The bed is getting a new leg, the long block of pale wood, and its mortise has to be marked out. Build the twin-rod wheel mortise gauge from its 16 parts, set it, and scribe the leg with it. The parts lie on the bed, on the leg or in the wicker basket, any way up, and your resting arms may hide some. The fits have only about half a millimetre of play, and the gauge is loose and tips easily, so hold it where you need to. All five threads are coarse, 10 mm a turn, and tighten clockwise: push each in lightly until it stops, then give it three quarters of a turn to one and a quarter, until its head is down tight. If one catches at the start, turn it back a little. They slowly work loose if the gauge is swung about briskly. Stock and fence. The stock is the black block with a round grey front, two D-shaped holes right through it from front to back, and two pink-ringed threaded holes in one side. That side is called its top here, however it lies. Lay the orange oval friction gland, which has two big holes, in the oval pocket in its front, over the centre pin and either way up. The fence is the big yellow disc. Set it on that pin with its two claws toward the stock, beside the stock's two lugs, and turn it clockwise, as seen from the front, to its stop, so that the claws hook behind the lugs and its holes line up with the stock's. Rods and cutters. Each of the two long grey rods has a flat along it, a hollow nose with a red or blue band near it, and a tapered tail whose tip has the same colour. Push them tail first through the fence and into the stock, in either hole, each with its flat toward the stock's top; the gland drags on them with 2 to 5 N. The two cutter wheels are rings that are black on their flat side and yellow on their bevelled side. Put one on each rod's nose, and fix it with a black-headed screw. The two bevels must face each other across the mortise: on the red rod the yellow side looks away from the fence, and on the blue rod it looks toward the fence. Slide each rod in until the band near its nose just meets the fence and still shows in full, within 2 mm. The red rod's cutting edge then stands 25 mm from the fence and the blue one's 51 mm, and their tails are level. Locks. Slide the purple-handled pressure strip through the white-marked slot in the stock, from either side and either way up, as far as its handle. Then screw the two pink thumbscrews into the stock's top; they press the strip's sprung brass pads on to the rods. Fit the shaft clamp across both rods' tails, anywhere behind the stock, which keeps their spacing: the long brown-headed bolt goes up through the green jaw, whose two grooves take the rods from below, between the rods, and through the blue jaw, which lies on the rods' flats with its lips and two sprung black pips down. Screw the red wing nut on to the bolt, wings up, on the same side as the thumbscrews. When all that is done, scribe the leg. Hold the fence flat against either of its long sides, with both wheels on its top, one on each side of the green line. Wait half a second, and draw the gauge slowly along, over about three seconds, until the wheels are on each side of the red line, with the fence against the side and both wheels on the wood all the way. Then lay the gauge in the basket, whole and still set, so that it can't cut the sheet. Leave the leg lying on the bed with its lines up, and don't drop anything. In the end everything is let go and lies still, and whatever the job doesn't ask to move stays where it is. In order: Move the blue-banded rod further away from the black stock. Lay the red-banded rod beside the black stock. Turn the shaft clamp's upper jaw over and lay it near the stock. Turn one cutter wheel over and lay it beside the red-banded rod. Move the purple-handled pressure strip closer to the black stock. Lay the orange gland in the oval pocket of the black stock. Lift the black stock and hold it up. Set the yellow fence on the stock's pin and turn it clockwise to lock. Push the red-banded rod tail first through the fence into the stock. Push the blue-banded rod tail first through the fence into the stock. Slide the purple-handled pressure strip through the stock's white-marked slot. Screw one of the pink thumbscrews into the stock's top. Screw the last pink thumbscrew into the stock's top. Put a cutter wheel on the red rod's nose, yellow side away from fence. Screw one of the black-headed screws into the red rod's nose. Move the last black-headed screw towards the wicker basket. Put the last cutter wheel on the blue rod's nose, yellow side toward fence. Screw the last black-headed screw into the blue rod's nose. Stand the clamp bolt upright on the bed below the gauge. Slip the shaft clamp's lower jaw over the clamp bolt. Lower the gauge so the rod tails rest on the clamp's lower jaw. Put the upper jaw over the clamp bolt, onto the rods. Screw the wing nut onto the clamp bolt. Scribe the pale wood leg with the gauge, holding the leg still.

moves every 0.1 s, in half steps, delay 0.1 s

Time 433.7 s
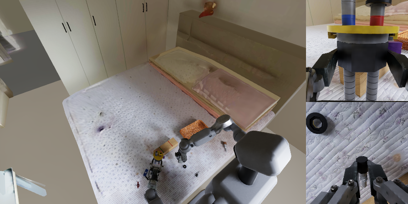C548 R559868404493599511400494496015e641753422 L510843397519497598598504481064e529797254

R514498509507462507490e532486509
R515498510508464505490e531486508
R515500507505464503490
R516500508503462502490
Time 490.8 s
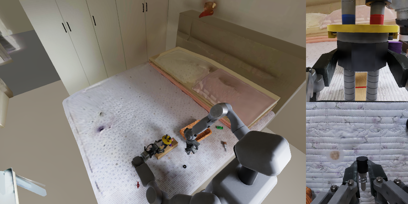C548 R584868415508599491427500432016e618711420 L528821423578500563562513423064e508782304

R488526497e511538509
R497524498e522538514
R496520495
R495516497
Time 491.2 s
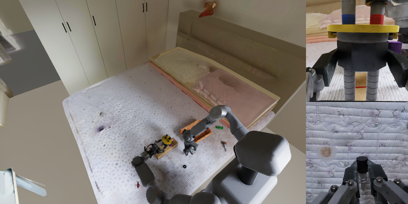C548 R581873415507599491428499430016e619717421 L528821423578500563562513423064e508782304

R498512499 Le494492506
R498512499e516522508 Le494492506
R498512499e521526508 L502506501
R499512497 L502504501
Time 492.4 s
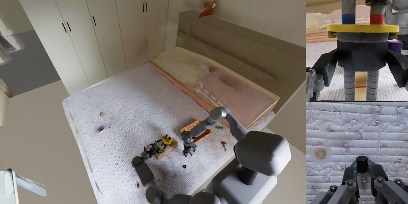C548 R581877415507599491428499430020e621723422 L528821423578500563562513423064e508781304

hold
hold
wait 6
R499478502
R498458503
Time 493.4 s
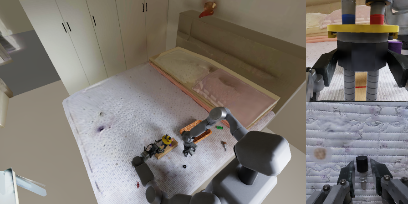C548 R581877415507599491428499430026e621722422 L528821423578500563562513423064e508781304

R493446503
R488444500
R476454475497514498522e517482506
R468466456494526498522e516500505
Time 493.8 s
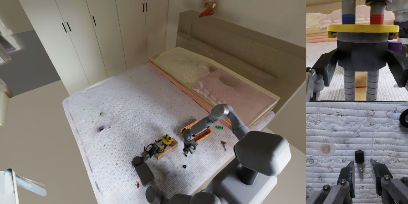C548 R579867414508599490427500432029e622716422 L528821423578500563562513423064e508781304

R464478437491528499515
R475484435492524495505
R482490451493514496500
R487494456493512496500e505520503
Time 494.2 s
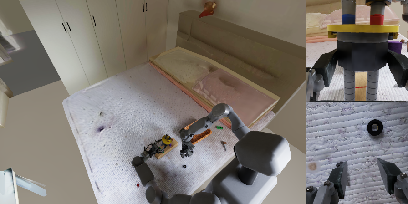C548 R573862404508598484415498447047e623716422 L528821423578500563562513423064e508781304

R494496461493514493500e510526506
R492496460490514496500
R492498471493510496500
R496500483497506498500
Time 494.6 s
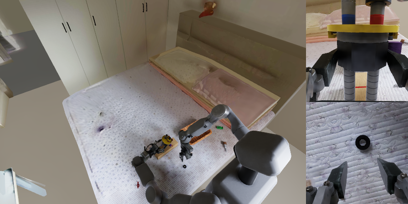C548 R572861396511597478411499455047e623719423 L528821423578500563562513423064e508781304

R498506489
R500510488e510522504
R503514488e511526505
R501514487
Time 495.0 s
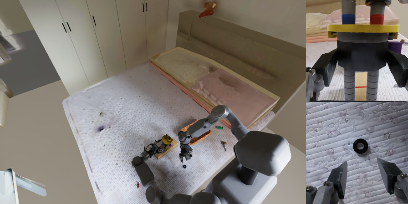C548 R572863394511597477410500456047e623721423 L528821423578500563562513423064e508781304

R502512489
R502512494
R500508496
Re506512502
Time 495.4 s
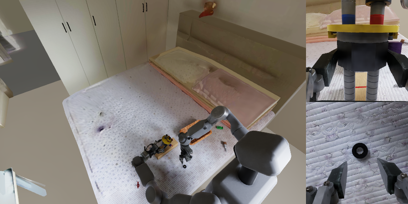C548 R572865392511597476410499457047e624724423 L528821423578500563562513423064e508781304

Re506510502
hold
hold
hold
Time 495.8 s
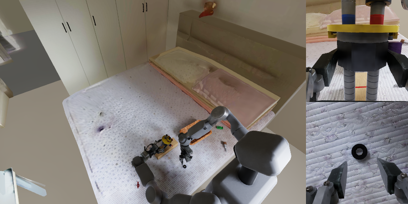C548 R572865392511597476410499457047e624725423 L528821423578500563562513423064e508781304

R504518498
R505534492
R507526488
R508524491
R504524493e506532499
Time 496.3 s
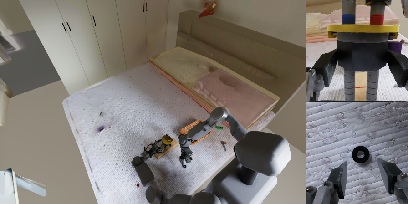C548 R573870391510597477410499457047e624729423 L528821423578500563562513423064e508781304

R508526491e507534500
R505518489
R502514494
R499514497
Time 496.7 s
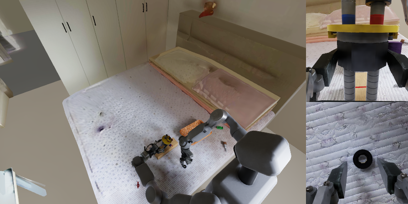C548 R574874390511597477410500457047e625733423 L528821423578500563562513423064e508781304

R500516496
R502516494e506526499
R502514494e508526498
R500506496498502499464
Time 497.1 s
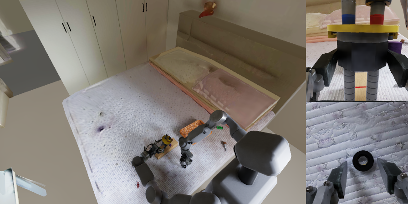C548 R574877389511597477410500456047e625736422 L528821423578500563562513423064e508781304

R500500500499500497464
R498500499500500500474
R498500496500500500482
R500500496500500500482
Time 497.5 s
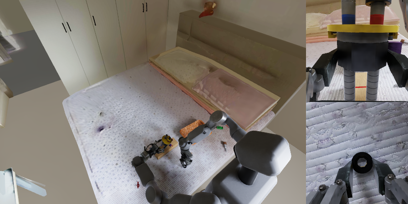C548 R574878389511597477410500457031e625737422 L528821423578500563562513423064e508781304

R499500497500500500482
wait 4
R500480500
R500462500
R497444505
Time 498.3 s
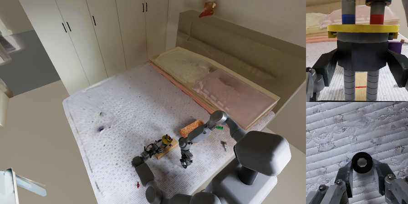C548 R575876388512596476410500457031e626736423 L528821423578500563562513423064e508781304

R495436508
R492430509499502502490
R490426512e535464512
R491426514499502502490e536466511
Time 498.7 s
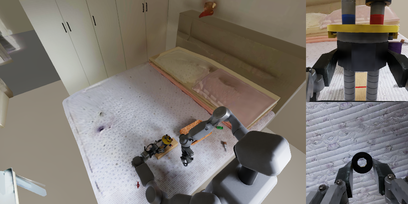C548 R574863389512596476410500457031e629728425 L528821423578500563562513423064e508782304

R486426510498506503490 L521512485499498497490
R487424513498506503490 L541522472497494493490
R488424516 L558534456494494494490
R490448512499502502490 L545522467
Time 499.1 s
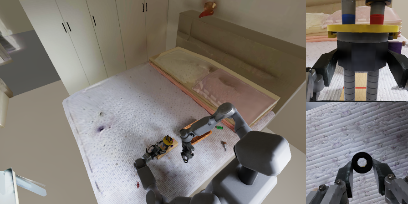C548 R572849390510596474408499461031e635721426 L532824420575499566566510426064e508784298

R488448511498504503490 L544514468498500496490
R490436515499506502490 L544518468499494494490
R485424519498506503490 L554532456496494495490
R487448513e524486503 L543522466e524524454
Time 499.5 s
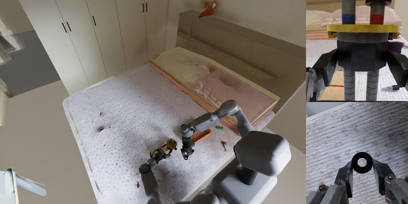C548 R571837392508595472407497463031e639715427 L540828415572498569569506428064e509788286

R488450516499504502490e522490502 L539514468498498496490e529526454
R486438515496506502490 L539512468500492493490
R480426520498508503490 L551524457499492494490
R484448521501506503490 L537518467
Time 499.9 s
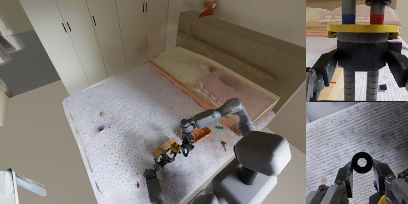C548 R569825393507595469406496467031e643711427 L549832408569497572573503431064e514792276

R481454523498506503490 L539516465499496497490
R480448525493510503490 L543520461499492497490e539520446
R474444533495512504490 L552528452498494496490e547522444
R482462524498508503490 L533512471499496494490
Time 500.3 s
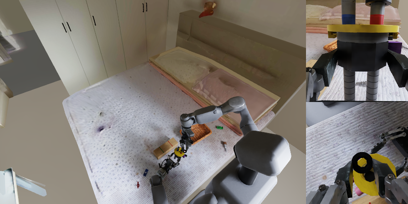C548 R566817396504594466404494471031e645708427 L555837402566497575575501434064e518795268

R478482527496512502490 L514498490
R476494527492514502490 L500494500
R476500530493514503490 Le517508496
R484502518494510501490 Le519510496
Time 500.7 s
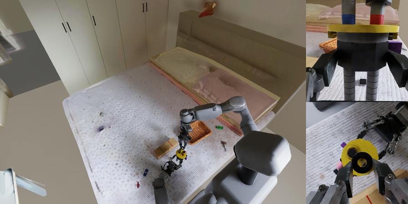C548 R561812401499592461402491480031e645707427 L559838398564496576576499435064e522796263

R489506510497506501490
R494512506e489494498
R495514504e489494498
R500512507
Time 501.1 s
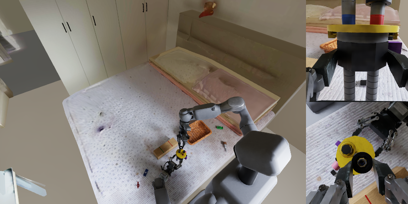C548 R559813403497591459402490484031e644708427 L559838399564496576576499436064e524798263

R497510508 Le519510496
R498512503 Le521512497
R498512503
R501508503
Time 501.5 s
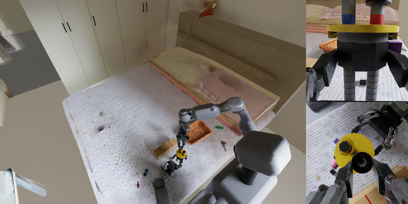C548 R558815403497591460402490484031e643709427 L560838398564496576576499435064e526799263

R501504503
hold
hold
hold
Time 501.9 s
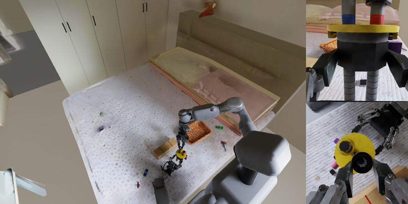C548 R558816403497591460402490484031e643709427 L559838398564496576576499435064e526799263

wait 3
R500504500
R500508500
R501510498502500501490
R501510498
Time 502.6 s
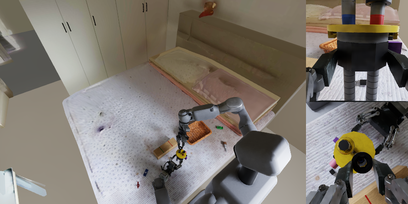C548 R558817404497592460402490484031e642709427 L559838398564496576576499435064e527799263

R505506496
R503506499
hold
hold
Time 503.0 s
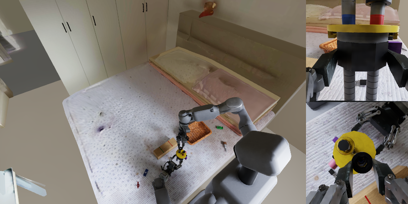C548 R558818403497592460402490484031e643710427 L559838398564496576576499435064e527799263

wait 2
R500502500
hold
R501504498
R500506500
R501506498
R501504498
hold
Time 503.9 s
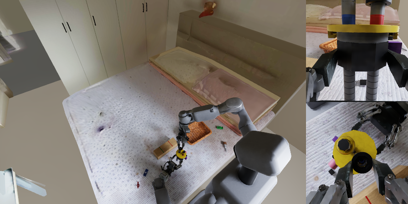C548 R558819403497592461402490484031e642710427 L559838398564496576576499435064e527799263

hold
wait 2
R500502500501500498514
R500502500501500498512
R500500500500500500509
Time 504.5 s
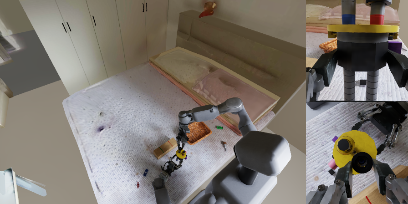C548 R558820403497592461402490484035e642710427 L559838398564496576576499435064e527799263

hold
hold
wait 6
R500480507
R500462514
